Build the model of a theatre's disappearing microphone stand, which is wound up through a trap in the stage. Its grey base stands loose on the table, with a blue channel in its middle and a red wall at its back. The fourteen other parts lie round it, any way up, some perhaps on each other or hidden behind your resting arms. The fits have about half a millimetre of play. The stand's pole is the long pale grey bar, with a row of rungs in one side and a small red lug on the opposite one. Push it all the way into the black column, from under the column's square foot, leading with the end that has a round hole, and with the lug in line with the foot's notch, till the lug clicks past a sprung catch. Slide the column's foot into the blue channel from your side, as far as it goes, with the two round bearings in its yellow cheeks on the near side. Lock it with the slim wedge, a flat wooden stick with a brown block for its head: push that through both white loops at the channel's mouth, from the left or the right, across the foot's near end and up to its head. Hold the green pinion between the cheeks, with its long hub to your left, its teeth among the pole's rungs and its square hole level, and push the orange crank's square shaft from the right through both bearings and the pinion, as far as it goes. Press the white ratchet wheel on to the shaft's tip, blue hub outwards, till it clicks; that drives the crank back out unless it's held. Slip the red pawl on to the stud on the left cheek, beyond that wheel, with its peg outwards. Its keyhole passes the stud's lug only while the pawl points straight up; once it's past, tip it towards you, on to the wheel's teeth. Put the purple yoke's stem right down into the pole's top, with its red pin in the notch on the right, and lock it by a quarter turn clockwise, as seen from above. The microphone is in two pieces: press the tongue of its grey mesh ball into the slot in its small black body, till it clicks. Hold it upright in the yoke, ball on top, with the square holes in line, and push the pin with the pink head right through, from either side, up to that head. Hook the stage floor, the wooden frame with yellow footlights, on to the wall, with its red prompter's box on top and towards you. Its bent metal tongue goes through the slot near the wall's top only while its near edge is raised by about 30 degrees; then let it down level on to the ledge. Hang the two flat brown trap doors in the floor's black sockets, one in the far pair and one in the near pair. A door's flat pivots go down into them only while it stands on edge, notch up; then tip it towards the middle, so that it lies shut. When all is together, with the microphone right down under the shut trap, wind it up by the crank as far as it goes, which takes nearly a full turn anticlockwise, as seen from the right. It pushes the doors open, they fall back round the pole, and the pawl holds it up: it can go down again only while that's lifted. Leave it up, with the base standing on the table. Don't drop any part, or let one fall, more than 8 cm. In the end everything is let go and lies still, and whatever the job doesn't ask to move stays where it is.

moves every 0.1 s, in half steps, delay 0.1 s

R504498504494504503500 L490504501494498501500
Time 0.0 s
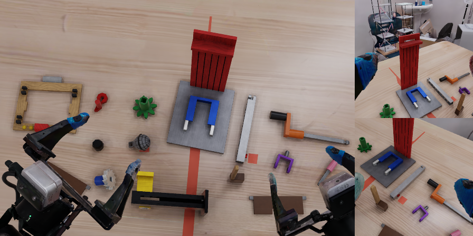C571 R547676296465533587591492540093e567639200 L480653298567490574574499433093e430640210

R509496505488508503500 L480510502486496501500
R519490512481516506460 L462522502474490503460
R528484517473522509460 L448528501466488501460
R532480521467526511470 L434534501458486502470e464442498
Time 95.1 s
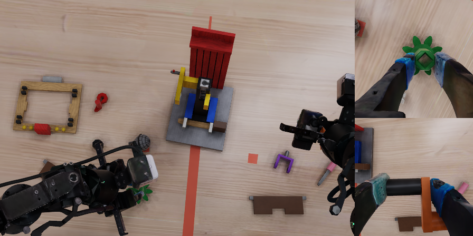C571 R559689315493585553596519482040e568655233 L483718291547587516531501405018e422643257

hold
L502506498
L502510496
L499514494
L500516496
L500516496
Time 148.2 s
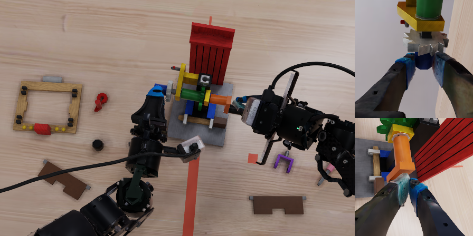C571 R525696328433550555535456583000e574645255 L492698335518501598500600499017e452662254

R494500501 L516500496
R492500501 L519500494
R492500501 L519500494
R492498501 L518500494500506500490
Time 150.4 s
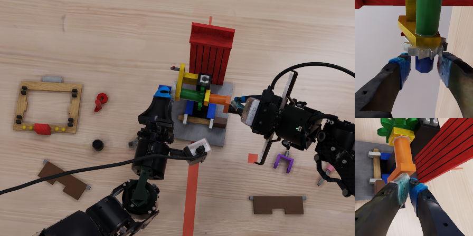C571 R525696328432549555535456583000e574645255 L495698334520501598499600499027e453662254

R516504500 L486500503
R516506500 L488500503
R514506501 L492500503
R512504501 L494500503
R510502501 L496500502
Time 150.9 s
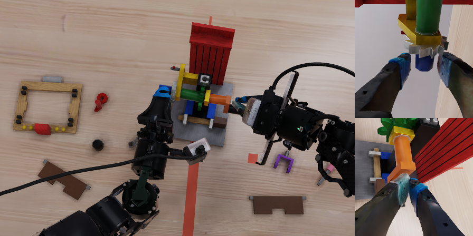C571 R525696328432549554535456583000e574645255 L495698334519501598500600499027e453662254

R506502499 L496500500
hold
hold
hold
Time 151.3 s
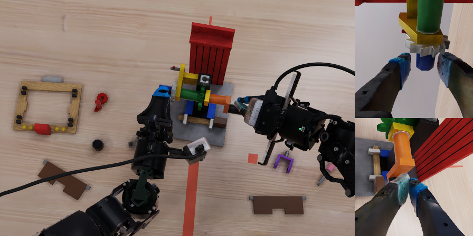C571 R526696328432549555535456583000e575644255 L494698334518500598500600500027e453662254

hold
R506500495 L497500490
R511500491 L496500480
R513496469504498504500 L488506465495500494500
R509494449509494509500 L482508458493500491500
R505494431511492511500 L468516467483496476500
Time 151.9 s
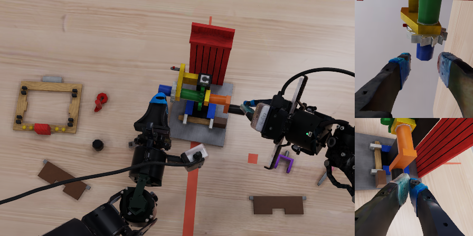C571 R529696323431547555534454582000e578643251 L492698329518502598503600498027e450662251

R501492428513492513500 L460520480476492464500
R494494438509494511500 L457518494475492456500
R494496456505496508500 L456520500473492451500e482496466
R494496479503498506500 L450520503473490451500e488496461
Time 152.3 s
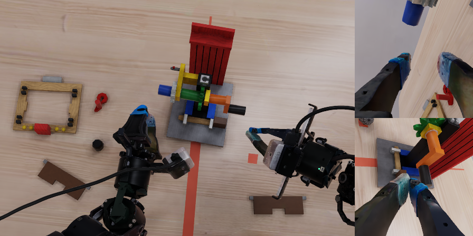C571 R530695313427539556534451580000e581642245 L485702326515514598530594482027e445661246

R497498492 L446522501471486451500
R496498498 L448522503471488451500
R498498498 L450520505471490451500
R498498498 L450520505471490453500
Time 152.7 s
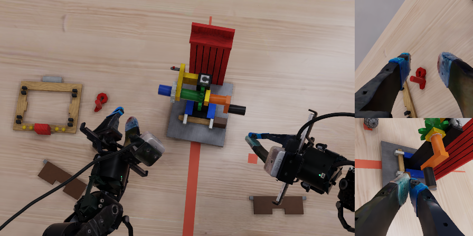C571 R530695311426538555534451580000e582641243 L475708327516533593567566466027e441660241

R498498498 L450520503473490452500e487494487
L450520505473490452500e489494491
L448522505471488451500
L448522505473488454500
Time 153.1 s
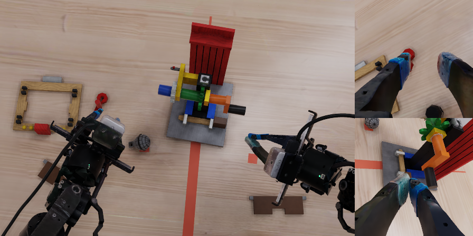C571 R530695311426538555535451580000e582641243 L467712327524545586587528460027e438658240

L450520507476488458500
L461512508483492470500
L471506507488494479500
L486504503495496490500
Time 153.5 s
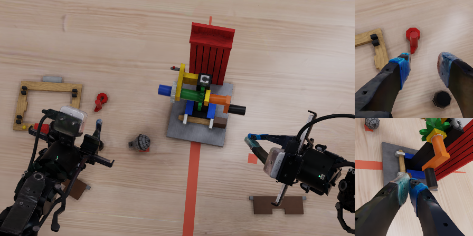C571 R529695310425537555535451580000e582641243 L460715327531551580593501463027e436657241

L492500503
L498500502
hold
L504510520
L506516536500500502500
